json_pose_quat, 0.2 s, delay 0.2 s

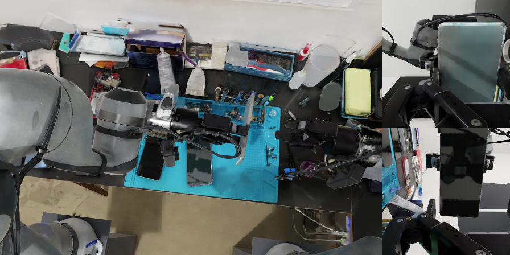R 325 -209 241, 10 99 0, 0 0 100, 88. L 298 -125 236, -10 -99 -2, -1 2 -100, 73. Camera 81 -28 961, 30 3 -95, 11 -99 0
{"right": {"position": [0.325, -0.209, 0.241], "rotation": [0.036, 0.035, 0.705, 0.707], "gripper": 0.088}, "left": {"position": [0.298, -0.125, 0.236], "rotation": [0.039, -0.032, -0.715, 0.698], "gripper": 0.073}}

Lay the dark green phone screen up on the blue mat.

{"right": {"position": [0.325, -0.204, 0.240], "rotation": [0.037, 0.036, 0.705, 0.707]}, "left": {"position": [0.300, -0.127, 0.241], "rotation": [0.035, -0.036, -0.705, 0.707], "gripper": 0.053}}
